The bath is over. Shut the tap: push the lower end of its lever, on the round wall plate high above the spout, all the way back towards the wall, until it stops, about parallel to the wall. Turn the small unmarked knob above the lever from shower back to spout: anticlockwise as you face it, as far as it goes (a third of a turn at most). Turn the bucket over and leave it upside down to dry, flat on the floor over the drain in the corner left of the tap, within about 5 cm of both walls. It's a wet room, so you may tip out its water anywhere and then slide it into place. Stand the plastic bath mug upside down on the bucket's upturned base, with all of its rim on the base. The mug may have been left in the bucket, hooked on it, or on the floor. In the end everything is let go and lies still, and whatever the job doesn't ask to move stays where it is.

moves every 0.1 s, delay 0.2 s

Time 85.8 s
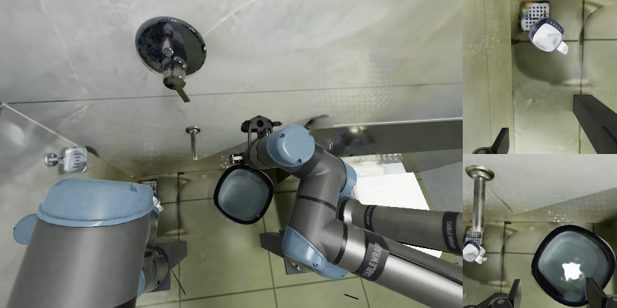C569 R521655303485596523598512515067 L383716250499600500600501509087

R482515494498498501500
R482515494
R482516494
R482516494499498501500
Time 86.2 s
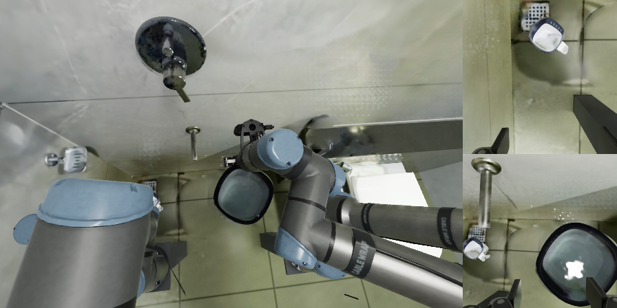C569 R516659302484596522598513516067 L383716250499600500600501509087

R481517494
R481517494500497501500
R481517494500497501500
R482516495500497501500
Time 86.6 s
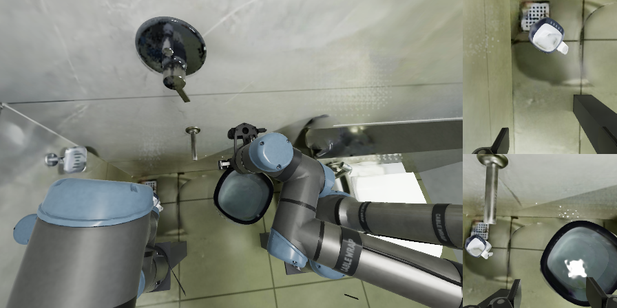C569 R512662301483596521598513517067 L383716250499600500600501509087

R483516495500497501500
R483517495500497501500
R483517495500497501500
R483518495500497501500
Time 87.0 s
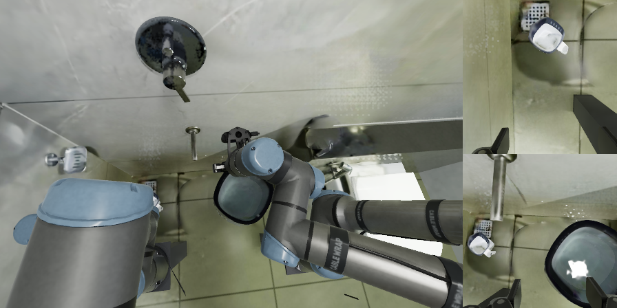C569 R507666300482596521597514520067 L383716250499600500600501509087

R483518495500497501500
R483518495501496501500
R483518495501496501500
R483518495501496501500
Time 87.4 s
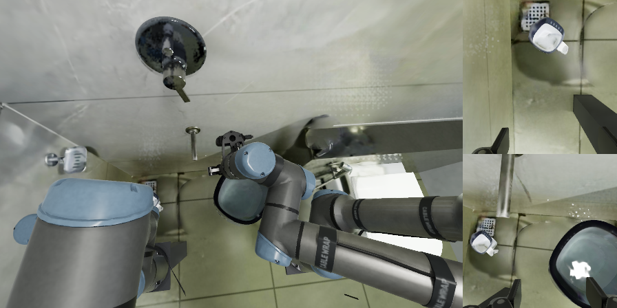C569 R503670299480596520596515522067 L383716250499600500600501509087

R484518496501496501500
R484519496502496502500
R484519496502496502500
R484519496502496502500
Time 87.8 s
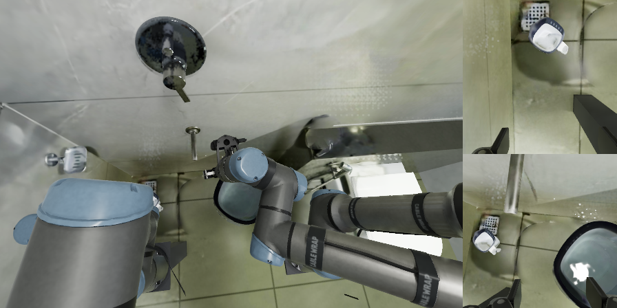C569 R499674298479596521595516525067 L383716250499600500600501509087

R485519496502496502500
R485520496502496501500
R485520496502495501500
R485519497502495501500
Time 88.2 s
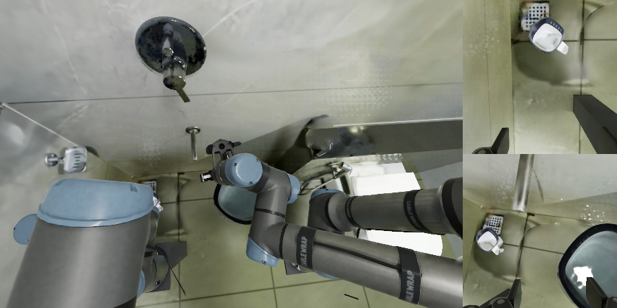C569 R495679297476595521594517529067 L383716250500600500600501509087

R486519497502495501500
R486520497503495502500
R486520497503495502500
R486521497503495502500
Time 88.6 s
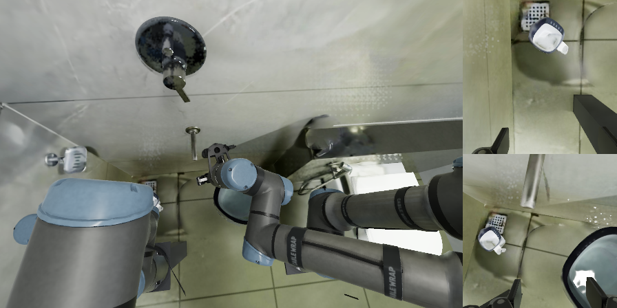C569 R492683296474594522593517533067 L383716250500600500600501509087

R486521497503495502500
R486521497503495501500
R486521497504495501500
R487520498504495501500
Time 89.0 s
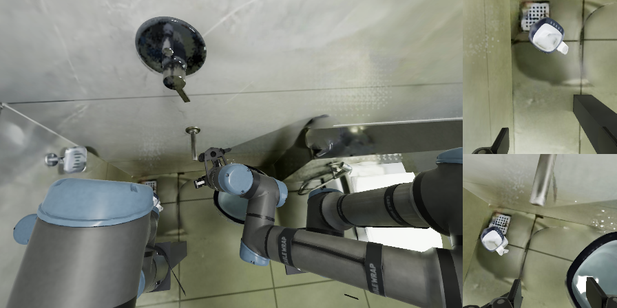C569 R488688295472593523591518537067 L383716250500600500600501509087

R487520498504494502500
R487520498504494502500
R487521498504494502500
R487521497504494502500
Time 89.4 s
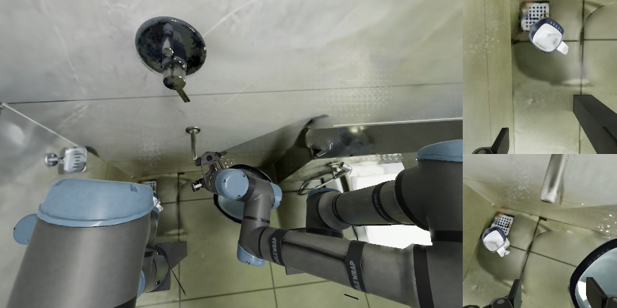C569 R485693295470592525589518542067 L383716250500600500600501509087

R487521497504494502500
R487521497504494502500
R487521498504494502500
R488521498503495501500
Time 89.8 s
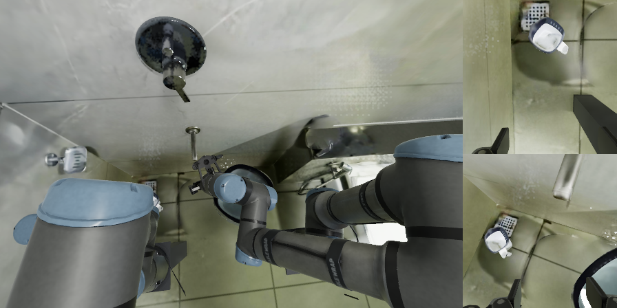C569 R482698294467591526587518547067 L383716250500600500600501509087

R488521498503495501500
R488521498503495501500
R487521498504494502500
R487521498504494502500
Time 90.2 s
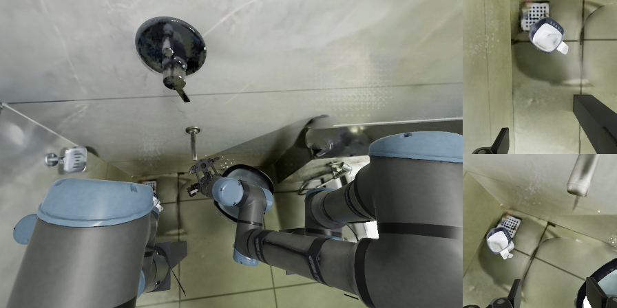C569 R478703294465589527584518551067 L383716250500600500600501509087

R487521497504494502500
R487521497504494502500
R487521497504494502500
R488521498504494502500
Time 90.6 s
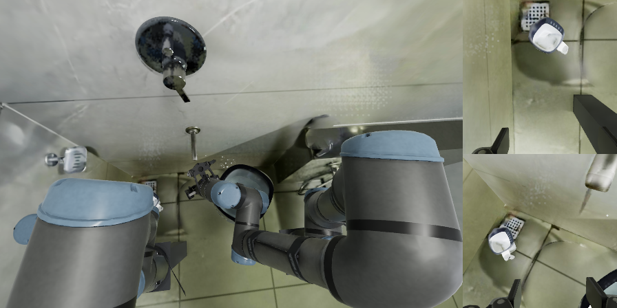C569 R475708293462588528581517556067 L383716250500600500600501509087

R488521498504494502500
R488521498504494501500
R487521498504494501500
R486521497504494502500
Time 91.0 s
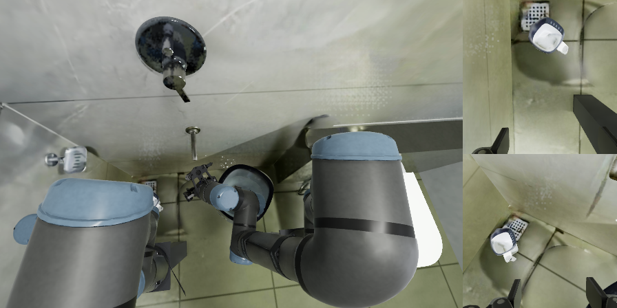C569 R472713293459586529578517560067 L383716250500600500600501509087

R486521497504494502500
R486521497504495502500
R486521498504495502500
R487520498504495502500
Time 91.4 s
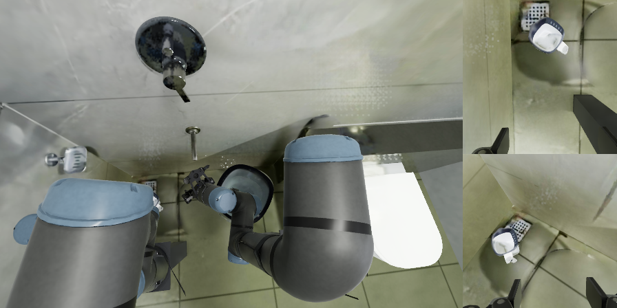C569 R469718292456585530575516565067 L383716250500600500600501509087

R487520498504494502500
R487520498504494502500
R487520498504494502500
R487521498504494502500
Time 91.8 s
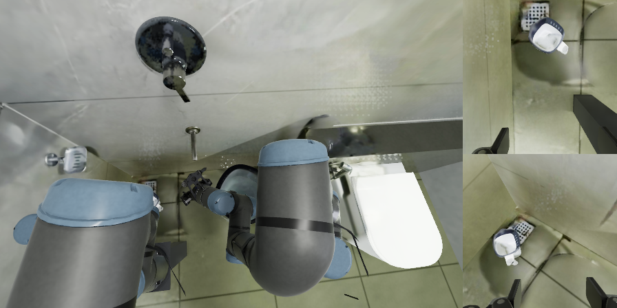C569 R466723292454583531572515568067 L383716250500600500600501509087

R486521497504494502500
R486521497504494502500
R486521497504494502500
R487520498504495502500
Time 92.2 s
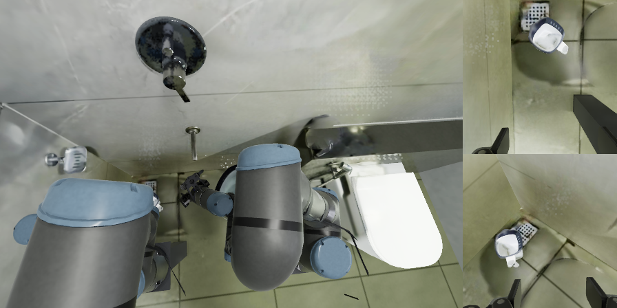C569 R463728291451581531568514572067 L383716250500600500600501509087

R487520498504495502500
R487520498504495502500
R487521498504494502500
R487521497504494502500
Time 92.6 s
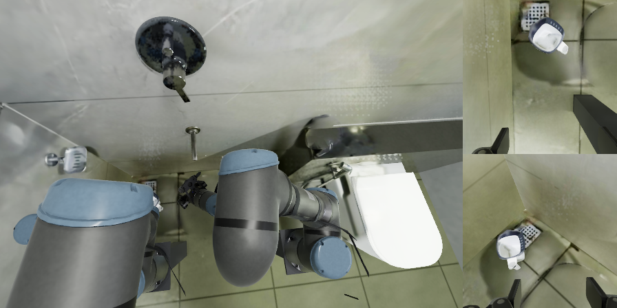C569 R459732291448579531564512576067 L383716250500600500600501509087

R487521497504494502500
R487521497504494501500
R486521497504494501500
R487521498503494501500
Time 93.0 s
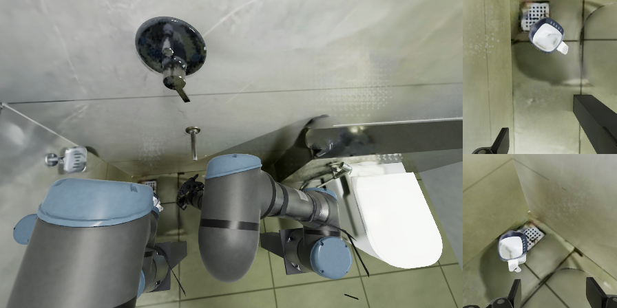C569 R456737290445578531560511579067 L383716250500600500600501509087

R487521498503494502500
R487521497503494502500
R487521497504494502500
R487521498504495502500
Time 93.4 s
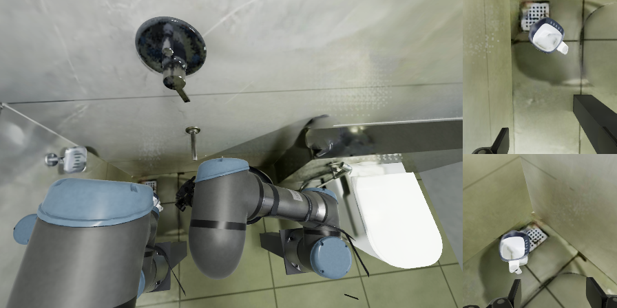C569 R453742290443576531556509582067 L383716250500600500600501509087

R487521497504495502500
R487521497504494502500
R487521497504494502500
R487520498504494502500
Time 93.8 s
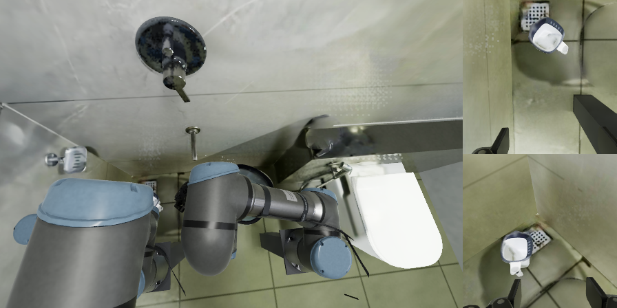C569 R450747289440574530552507585067 L383716250500600500600501509087

R487521497504494502500
R487521497503495502500
R487521497503495502500
R487521497503495502500
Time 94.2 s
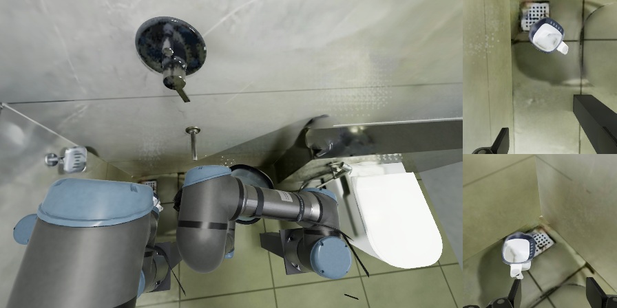C569 R447752289438572530548505588067 L383716250500600500600501509087

R487521497504494502500
R487521497504494502500
R487522497504494502500
R487521497504495502500
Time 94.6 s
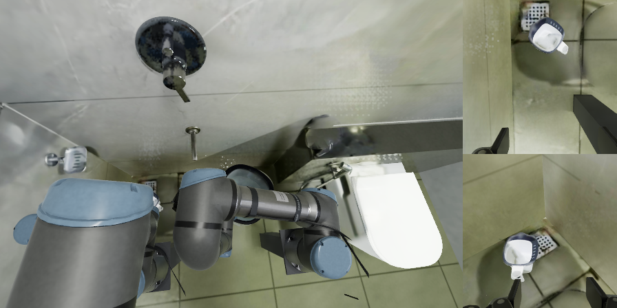C569 R443757288435570529544503590067 L383716250500600500600501509087

R488521496503495501500
R488521496503496501500
R488522496503496501500
R488522496503496502500
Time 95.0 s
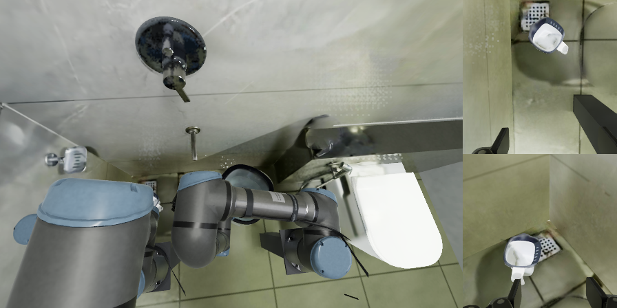C569 R440762288433568529540501592067 L383716250500600500600501509087

R488522496503496502500
R488522496503496502500
R488522496503496502500
R489521496503496502500
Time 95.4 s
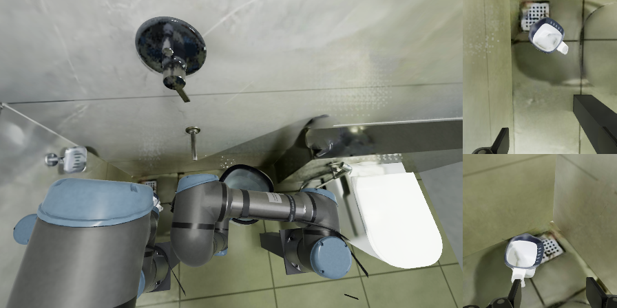C569 R437767287431567528537499593067 L383716250500600500600501509087

R489522496503497502500
R489522495502498502500
R489522495502498502500
R490522495502498502500
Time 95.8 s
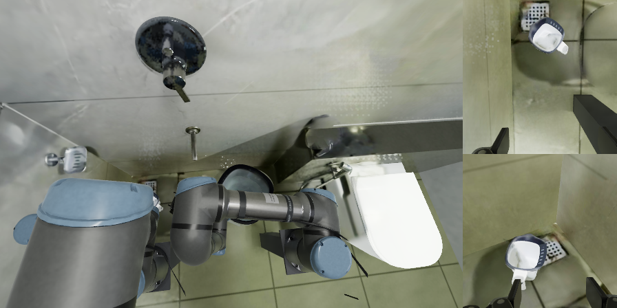C569 R435772286429565528535498594067 L383716250500600500600501509087

R490522496502498502500
R490523496502499502500
R490523496
R490522496502499501500
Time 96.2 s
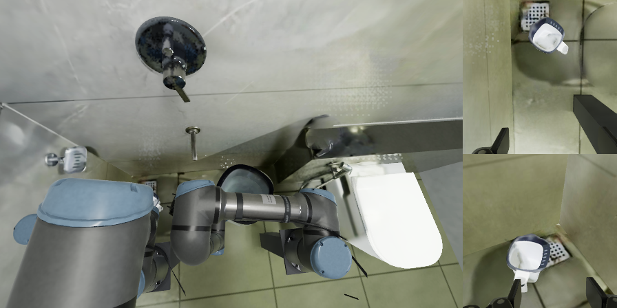C569 R432777285428563528533497594067 L383716250500600500600501509087

R491522495
R491522495502499502500
R491523495
R491523495501500502500
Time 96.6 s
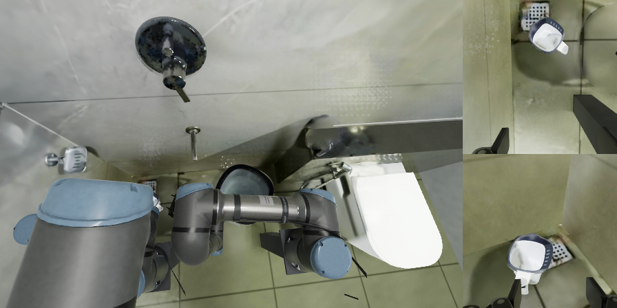C569 R429782284427562528533496594067 L383716250500600500600501509087

R491523495
R492523495501501502500
R492523494
R492523495501501502500
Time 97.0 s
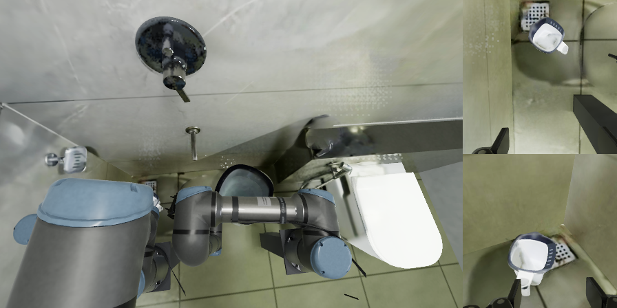C569 R427788283426561529533496594067 L383716250500600500600501509087

R492523494501502502500
R493523494
R493523494501503502500
R493523494500503501500
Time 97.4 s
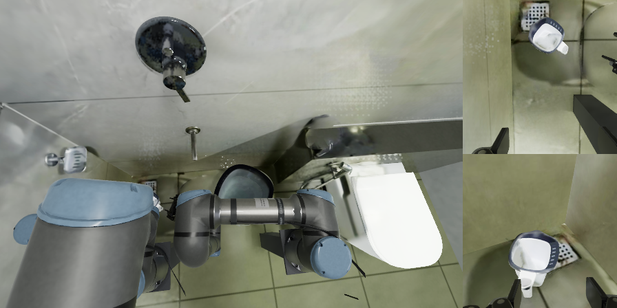C569 R425793281425559530534495594067 L383716250500600500600501509087

R493523494500503502500
R493524494500503501500
R493524494500503502500
R493523494500503502500
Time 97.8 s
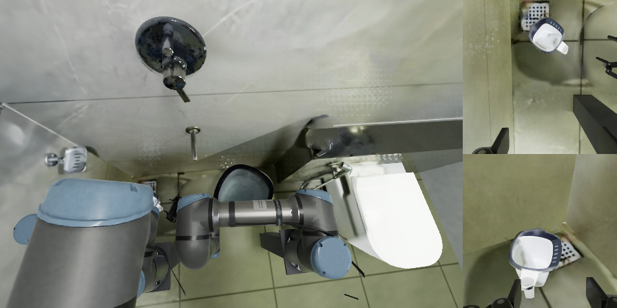C569 R423798280425558532536496593067 L383716250500600500600501509087

R494523494500503502500
R494523494500503502500
R494523494500503501500
R494524494500504501500
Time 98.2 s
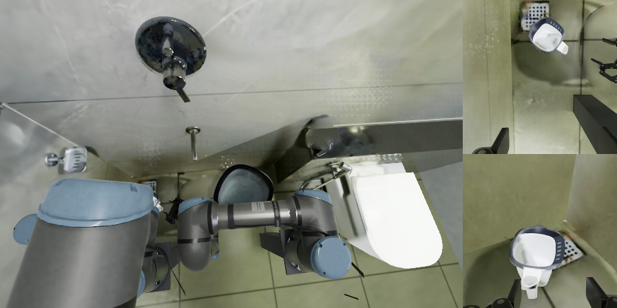C569 R421804279425557534539496592067 L383716250500600500600501509087

R494524494500504501500
R494524493500504502500
R494524493499504502500
R494523494499504502500
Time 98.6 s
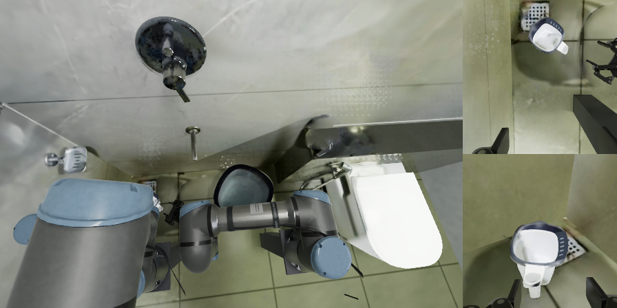C569 R420809277425556536541497591067 L383716250500600500600501509087

R495517495
R496516496
R496515496500502501500
R496516496
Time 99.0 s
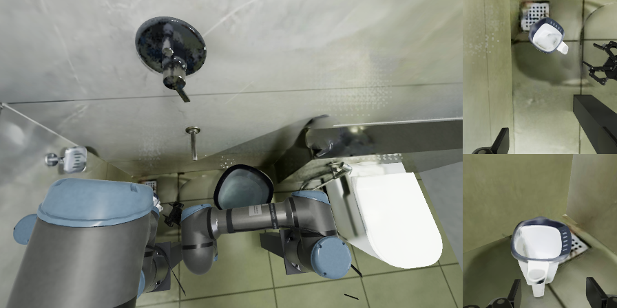C569 R418814276425555538544498590067 L383716250500600500600501509087

R496516496500502501500
R497515496
R497514496500502501500
R497513497
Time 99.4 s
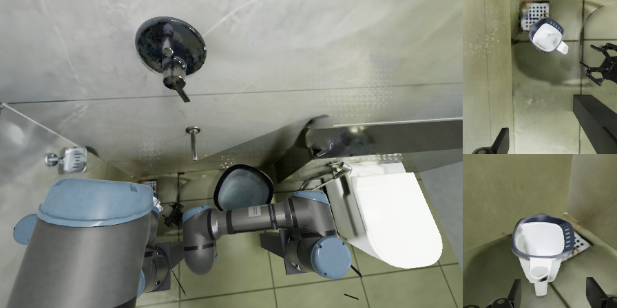C569 R417817275425554539545498589067 L383716250500600500600501509087

R497511497500502501500
R498510497
R498509498
R499509498
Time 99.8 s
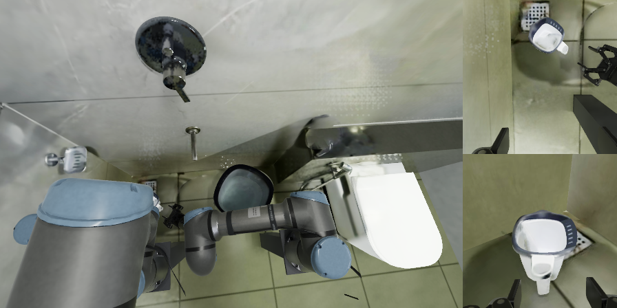C569 R416820274426554540547499588067 L383716250500600500600501509087

R499508498500502500500
R499508498
R499507498
R499506499
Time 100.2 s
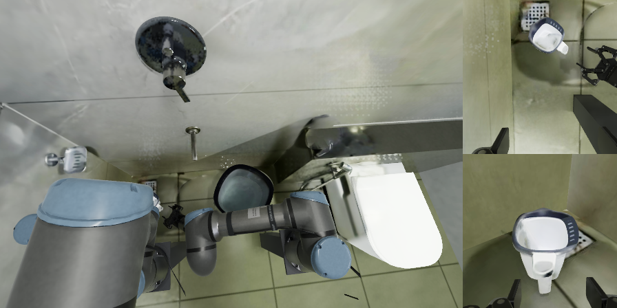C569 R416822274426553541548499588067 L383716250500600500600501509087

R499506499
R499505499
R500505499
R500505499500501501500
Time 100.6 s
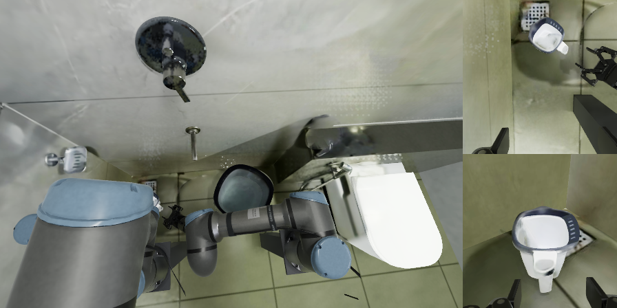C569 R415823274426553541548499588067 L383716250500600500600501509087

R500505499
R500505499
R500505499
R500505499
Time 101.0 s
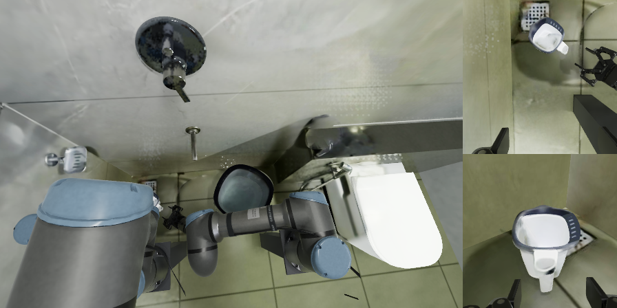C569 R415824273426553542549499587067 L383716250500600500600501509087

R499505499
R499505499
R500504499
R500503499
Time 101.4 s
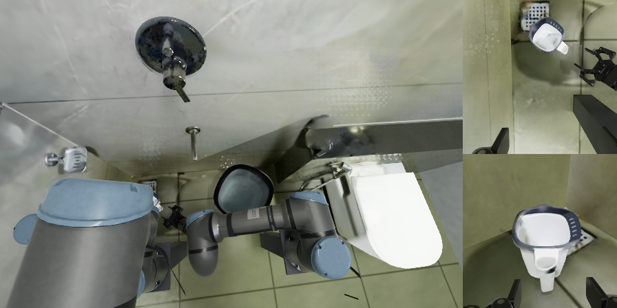C569 R415825273426553542549500587067 L383716250500600500600501509087

hold
hold
hold
R497505502
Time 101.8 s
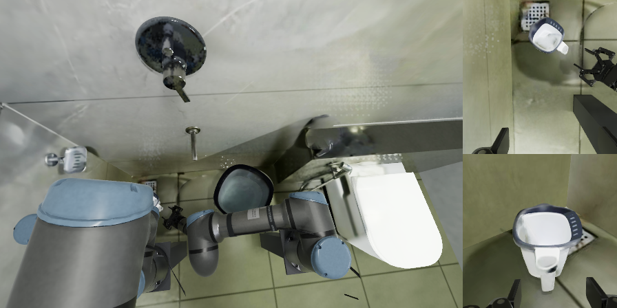C569 R415826273426553542549500587067 L383716250500600500600501509087

R493509504
R489512506
R486514508500501500500
R485516508
R484516509
R485515508
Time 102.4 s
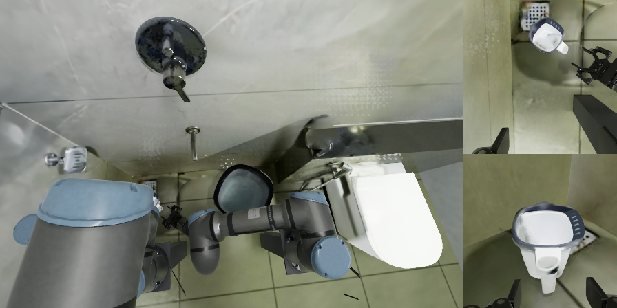C569 R412828274426553542549500587067 L383716250500600500600501509087

R486514508
R486513508
R487513508
R487512508
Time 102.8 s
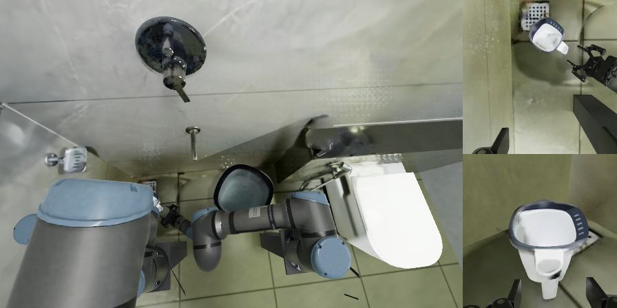C569 R408832276426553543550500587067 L383716250500600500600501509087

R488511507
R490509506
R491508506
R492507505
